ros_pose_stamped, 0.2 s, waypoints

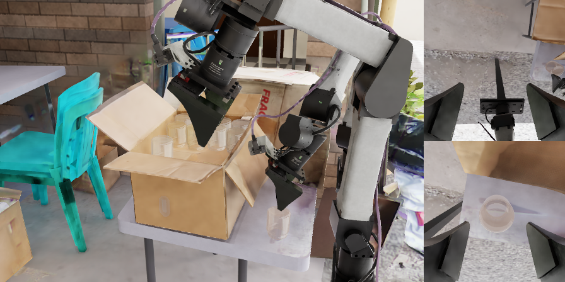R 178 -16 114, 55 9 -83, 16 -99 0, 79. L 280 272 399, 48 -1 -88, 1 -100 2, 87. Camera 72 996 693, 25 -89 -39, -96 -27 -1
right_pose: {position: {x: 0.1778, y: -0.0163, z: 0.1142}, orientation: {x: -0.953, y: -0.078, z: -0.290, w: 0.024}}
right_gripper: {position: 0.0786}
left_pose: {position: {x: 0.2804, y: 0.2723, z: 0.3994}, orientation: {x: 0.969, y: 0.007, z: 0.247, w: 0.008}}
left_gripper: {position: 0.0870}

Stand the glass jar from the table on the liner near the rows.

right_pose: {position: {x: 0.1809, y: -0.0175, z: 0.1111}, orientation: {x: -0.950, y: -0.070, z: -0.305, w: 0.014}}
right_gripper: {position: 0.0778}
